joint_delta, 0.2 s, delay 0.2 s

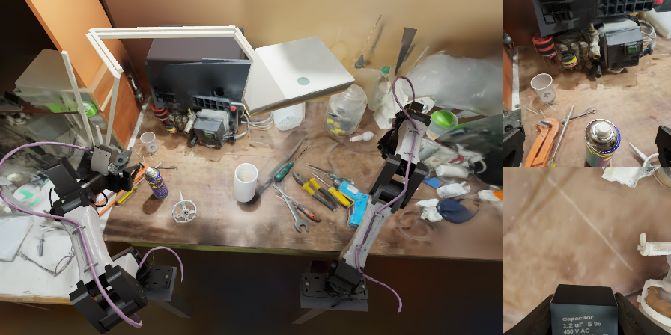R joints -26 134 128 -70 4 19, 454 -541 132, 17 -15 -97, -71 -71 -2, 35. L joints 37 50 45 -32 49 31, 273 357 276, 87 -29 -40, -32 -95 -2, 89. Camera -187 -48 986, 55 2 -84, 5 -100 1

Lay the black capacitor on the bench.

R526533401629517535489 L500500500500500500501
